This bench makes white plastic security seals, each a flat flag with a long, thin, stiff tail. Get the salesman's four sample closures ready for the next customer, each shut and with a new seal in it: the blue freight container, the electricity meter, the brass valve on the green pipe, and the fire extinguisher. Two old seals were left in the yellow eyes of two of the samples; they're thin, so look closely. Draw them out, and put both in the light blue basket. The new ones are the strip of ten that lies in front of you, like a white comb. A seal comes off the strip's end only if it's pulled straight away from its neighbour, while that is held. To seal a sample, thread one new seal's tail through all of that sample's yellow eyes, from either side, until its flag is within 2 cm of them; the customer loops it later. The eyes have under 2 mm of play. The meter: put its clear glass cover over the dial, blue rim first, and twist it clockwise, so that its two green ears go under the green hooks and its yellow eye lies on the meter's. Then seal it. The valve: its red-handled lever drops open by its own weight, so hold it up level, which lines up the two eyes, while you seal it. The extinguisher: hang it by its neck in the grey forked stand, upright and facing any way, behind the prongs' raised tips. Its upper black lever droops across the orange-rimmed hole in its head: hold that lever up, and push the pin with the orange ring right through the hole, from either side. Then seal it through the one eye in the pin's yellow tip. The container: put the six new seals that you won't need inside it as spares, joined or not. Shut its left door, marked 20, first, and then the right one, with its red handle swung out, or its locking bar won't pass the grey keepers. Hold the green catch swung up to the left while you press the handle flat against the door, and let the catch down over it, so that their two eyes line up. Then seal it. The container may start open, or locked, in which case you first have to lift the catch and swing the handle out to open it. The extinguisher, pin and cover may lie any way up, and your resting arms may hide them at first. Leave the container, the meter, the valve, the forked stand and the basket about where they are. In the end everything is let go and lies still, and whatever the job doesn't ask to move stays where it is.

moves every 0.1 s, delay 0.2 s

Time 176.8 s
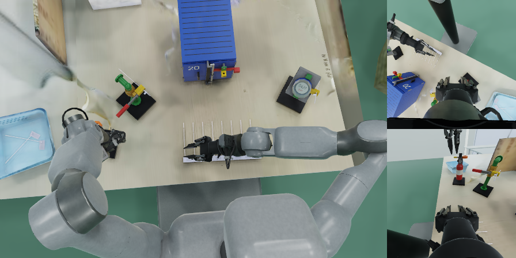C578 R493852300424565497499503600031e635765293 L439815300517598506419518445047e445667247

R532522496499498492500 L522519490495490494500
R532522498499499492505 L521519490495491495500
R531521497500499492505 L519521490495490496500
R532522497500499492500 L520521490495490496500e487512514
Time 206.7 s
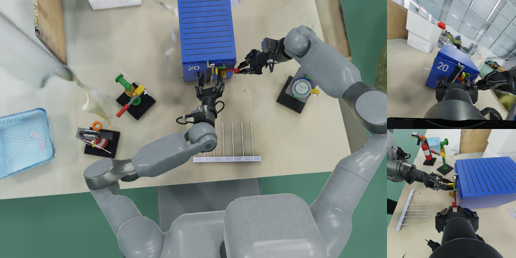C578 R543839374446584505510500600017e626732301 L519838376510534594588453508067e428804269

R493497483501518503500 L502501500
R492497483501519503500 L504502500
R491497485501517503500 L501497486499500500500
R491497487501515503500 L496491472498500501500
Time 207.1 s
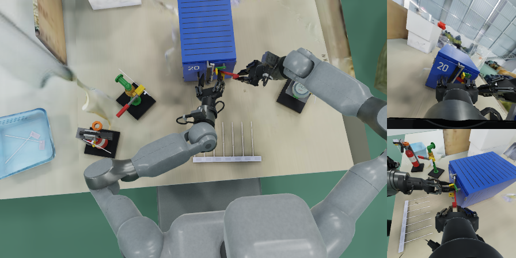C578 R541839369447582519534500594017e635732295 L519838376510534594588453508067e428804268

R492497490500511502500 L495491470
R491497489501513502500e504499495 L493490478498504500495
R489497488501517502500e503499497 L487489483496506500495
R487497487502518502500 L482485487496506500489e473487483
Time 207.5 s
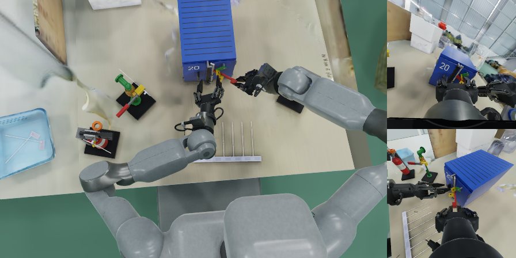C578 R539839364450581531553500585017e640734291 L517834366511536592588454508066e422802265

R487497488502518502500 L485483489497506500491e475487483
R486497489502518502500 L487490490496506500486
R485497491502519502500 L488493492496507500490
R484497492502519502500 L489495497497507501486
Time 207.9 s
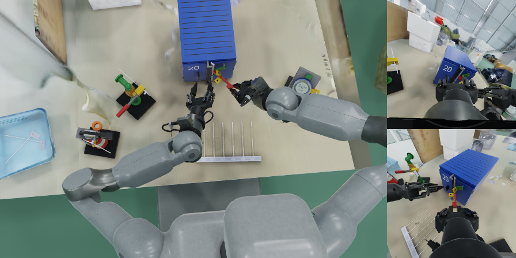C578 R535839359459580545574500568017e639736292 L510830362519542589589455503054e413796260

R483498493502518501500 L489499500497506502491
R482498494502517501500 L493504503496506503487
R481497495502517501500 L494506505496506503491
R489497494502508501500 L494508507497505503494
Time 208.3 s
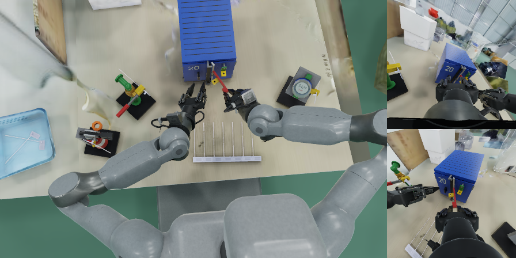C578 R530839356472578556590500544018e632739298 L507829361527547584590456496039e407791257

R497498493501498501500 L494510507497504504500
R510498492500489501500 L496510506496503505500
R518498491500483500500 L497509505496503505500
R522498492498482499500 L500507504496502504500
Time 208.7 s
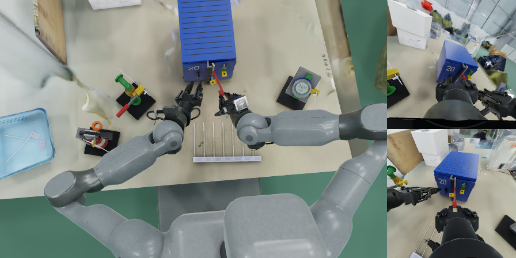C578 R529839354472577557590499544017e631740298 L505832363530553580592461492033e405788258

R523498493497482499500 L500506502496501505500
R523498497497483499500 L502505501496500505500
R524498499497483498500 L502505501496499505500
R525498501497483497500 L502505501496498505500
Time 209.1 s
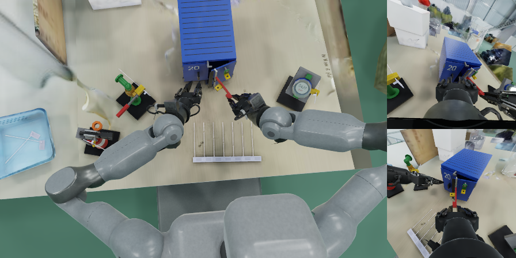C578 R537839350459579545574499568018e643737287 L504834364527559576594467492033e407787262

R525498503497483497500 L502504501496498506500
R524498505498483498500e503481491 L503504501496498506500
R524498507498483497500e497478497 L503503501497498505500e513507511
R525498509499482496500 L502504501497498505500e513507510
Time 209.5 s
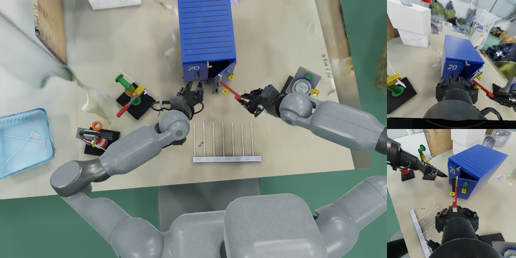C578 R546839350452582530553500585018e648733281 L505835365520565573597474497033e411788266

R523498511499482496500 L502506501497497505500
R522498512499482496500 L502506502497497506500
R522498514499482496500 L503506502497498506500
R521498516500482496500 L502506503498498506500
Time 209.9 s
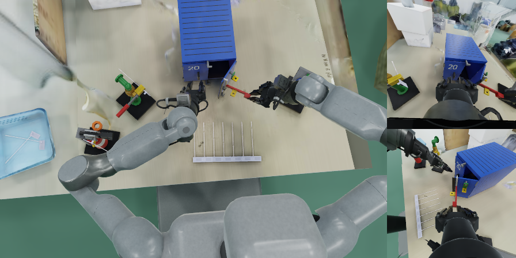C578 R555839352450586514528500596018e645727282 L505836365512569571598481501033e416789271

R519498517500482496500 L502507503498498506500
R517498519500482497500 L502508503498498505500
R516498520501481498500 L502507503498498505500
R514498520501483499500 L501508502498498505500
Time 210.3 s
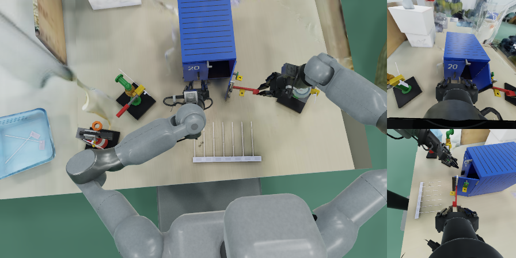C578 R563839357453588500501501600018e639725288 L506838367505571570599489504033e421790276

R511499518501486500500 L502507502498498505500
R507499516501488500500 L501506502498498504500e509495511
R503498511500494500500 L502504501e504492509
R502498510500495500500 L500503502500499502500
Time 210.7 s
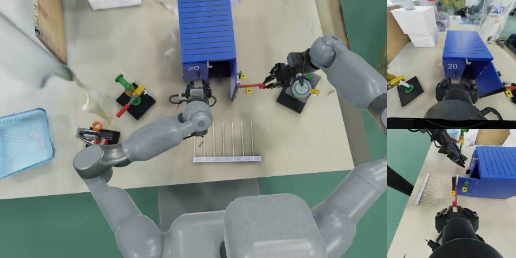C578 R568839362454588490479500598018e633726295 L506840367498573568600495508033e425790279

R502498509501494500500 L500504501
R502498509501494500500 L501504501499500502500
R502498508500494500500 L500503501499499503500
R502498509500494500500 L501503501e505492509
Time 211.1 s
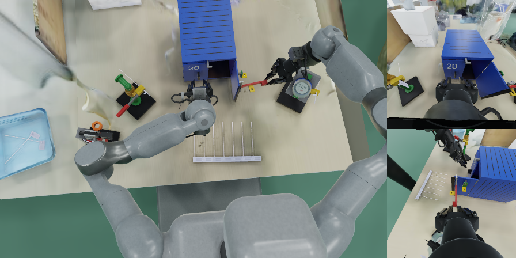C578 R570839365455588487472500596017e629728298 L506841368496573568600497508033e426788282

R501498509500494500500 L502504500499499502500e503490509
R500498506500496501500 L500502501
R498498503 L501502500
R498498502 L500502500
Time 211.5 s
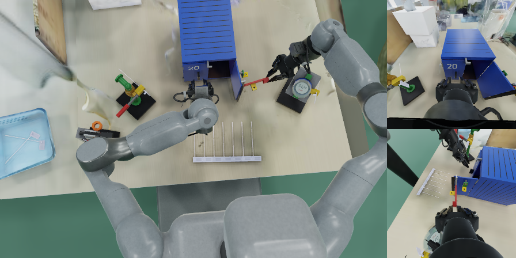C578 R571839367457588483465501594017e626730301 L506841369494574567600500510033e427786284

R498498501 L500502499
R498498501
R498498501
R498498501
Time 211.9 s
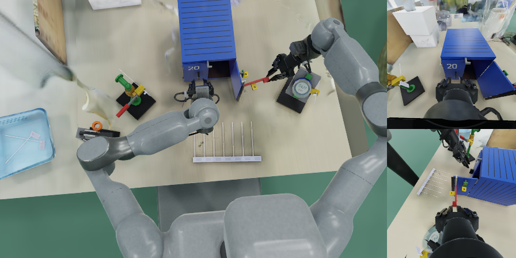C578 R571839367456588483464501593017e625730301 L506842368493574567600500510033e428786284

R498498501
R498498501
R498498501
R498499501
R498499501
R499499501
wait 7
L500508507500501500500
L500515514500502500500
L497516515
L496512512
L497510510
L497510509
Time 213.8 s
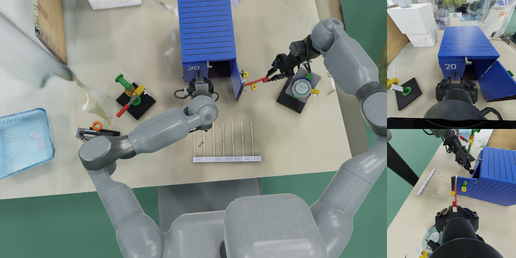C578 R571839367456588483464501593017e625730301 L507847373495574567600500508033e429787285

R499499501500500500515 L498506506500500501473
R499499500500500500515e497495501 L499502503500500500473e500496502
R502502498500500499512 L499500501500500500483e498495502
R505507495 L498499502
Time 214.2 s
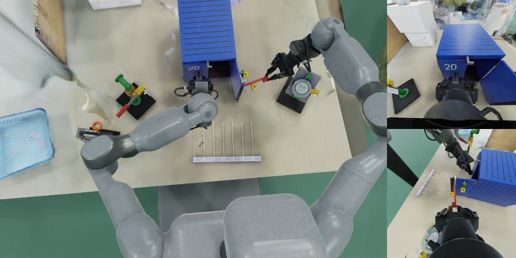C578 R569837369454587484465499594028e625730301 L506849375494574567600500508009e430787285

R504507495 L499498502
R505506495 L499498502
R505506495 L499498502
R510492495499500500500 L498498498500507500500
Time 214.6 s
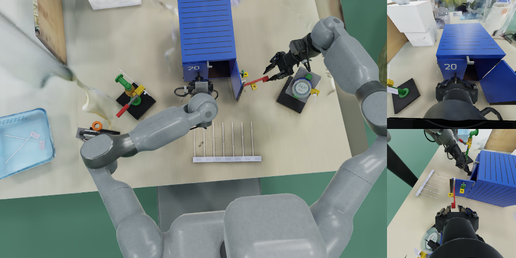C578 R569837369455588484465499594031e625728301 L506849375494574567600500508008e428785285

R515479495499500501500 L497499495500514500500
R514479497 L497499495500512500500
R501488485500502506500 L496499494500512501500
R490494470499503512500 L495498493500516501500
R494499471498502510500 L496498494500512500500
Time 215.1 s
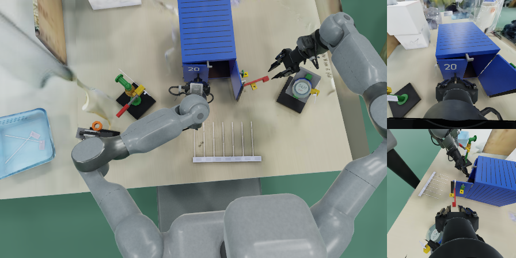C578 R571828367450586485466496594031e630726297 L506849373506575566599500490008e422782282

R493505472497501506500 L496499495500510500500
R485508470498501504500 L495499495500513500500e483477496
R484510469497500503500 L495499495500512500500e484474498
R485513468497500501500e507498493 L495499496500512501500
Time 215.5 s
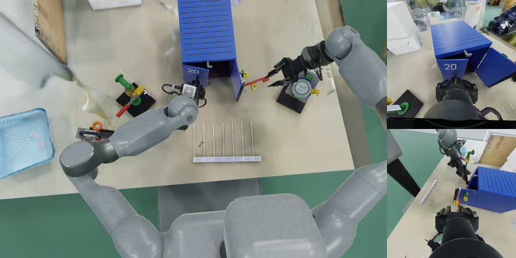C578 R565827358440579486469493595031e637726291 L505849370519575563596500471008e415777279

R484517469 L495499496500513501500
R482519464497499500500 L494499495499513501500
R490514476497499500500 L496499498499507501500e494479502
R491516476 L496499498500507500500e495476503
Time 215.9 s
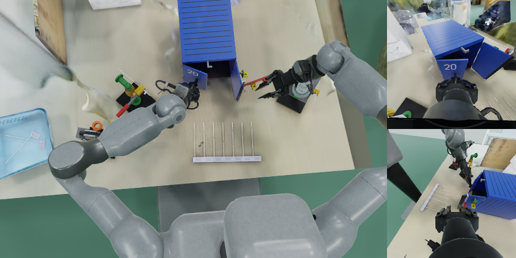C578 R557831347438577485469494595031e640725288 L503849368530576558589501454008e410769278

R487519473500501499500 L495499497500511501500
R483521463 L493499496499513501500
R491515474 L495499498499507501500
R492515475500501499500 L495499499499507500500e499481503
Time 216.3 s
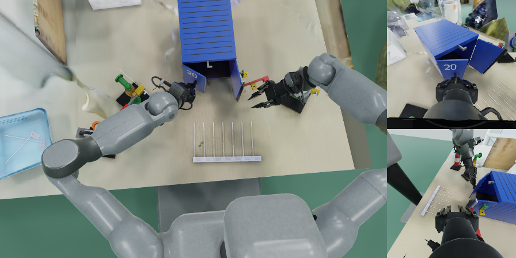C578 R551836339437577486470494595031e641726287 L502849366537577553581501442008e408761278

R488519473501502499500 L495499498499511501500e499476504
R483521461500501500500 L493499497499513502500
R491516474 L496499499500507501500
R492516473499501499500 L495499499500507501500
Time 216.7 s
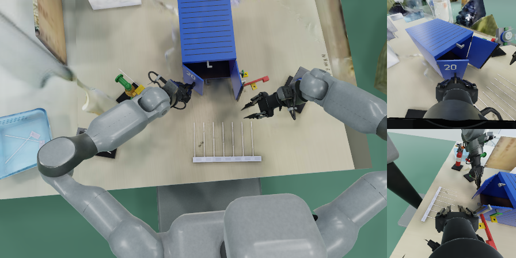C578 R545840332437577490473491596031e643727285 L500849365543578546572501431008e407755278

R488520473501503499500 L494499498499511502500e503481506
R483523461500502500500 L493499498498512502500e505477508
R491517471 L496499500499507502500
R491517473497502499500 L496499500499507501500
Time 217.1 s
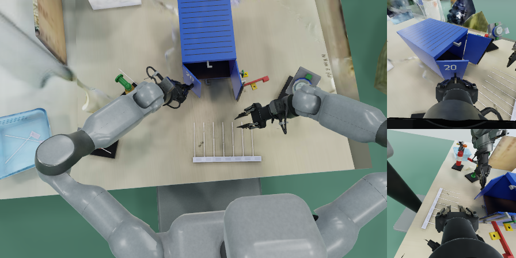C578 R539845323436577494477488597031e644729284 L498849363547580538563501422008e408750279

R488520473498504499500 L495499499499511502500
R482523462497504499500 L493499499499513502500
R490516472497502499500 L496499500499508501500
R490517472495502499505 L496499501499507502500e507488507
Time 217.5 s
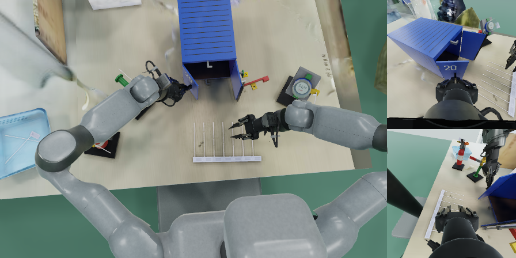C578 R534851316436577497483489598031e644731285 L496849363550581530551501414008e410746281

R487521473494505499505 L495499500500511503500e509487509
R482524463492506499500 L493499500499513503500
R489517473495503499500 L495499501499507501500
R489517473495503500500 L495499501500507501500
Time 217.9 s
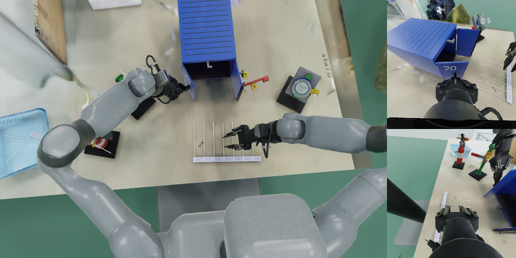C578 R528857308436577497491496599035e642735289 L494849362551583522538501408008e412742284

R486520473493506499500 L494500500500511502500
R485523465491506499500 L493500501499511503500
R489517473494503499500 L496499501499507502500
R497510482497500499500 L494499501500511503500
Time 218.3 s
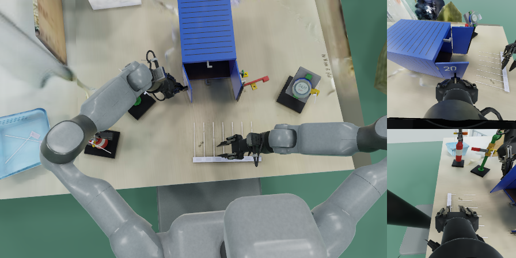C578 R522863299435576497500504600035e638741293 L492849362551585514525501403008e416741287

R500504491 L490500501500517504500
R502503493 L489500503499519504500
R502503494 L489500503499519504500
R502503494 L489500504500519503500
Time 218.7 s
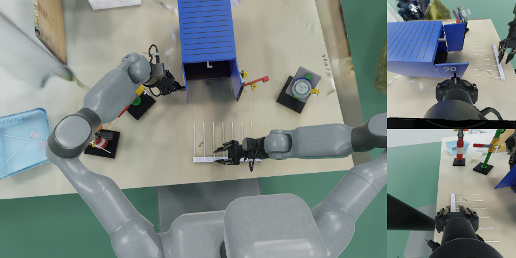C578 R521864298436576496500505600035e637743294 L489849362549587503505501400008e420740291

R502503494 L489500505500519503500e516509511
R502503494 L490500505500517502500e515511510
R502503494 L492500505500514501500
R502503494 L493500505500512501500
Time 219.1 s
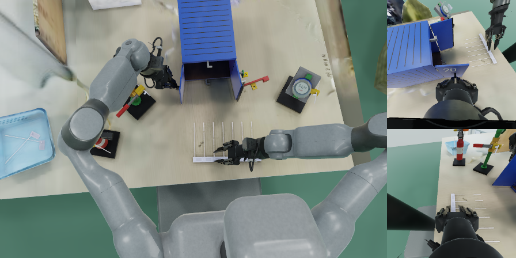C578 R521864298436576496500505600035e637743294 L485849363545589490478501402008e427742295

R501502496 L493500505500511501500
R501501498 L493500505500512501500
R501501498 L493500505500513500500
L495500504500507500524
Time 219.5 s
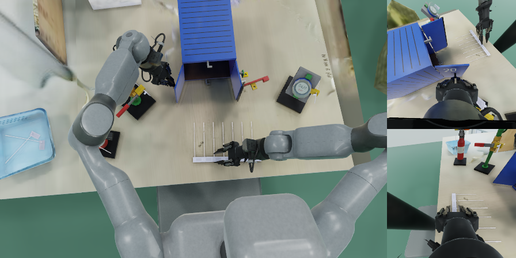C578 R521865296436577495499506600035e637743295 L482849365542589482461500408008e433744299

L498500502500501500524
L499500501500500500518
L499500501500500500505
hold
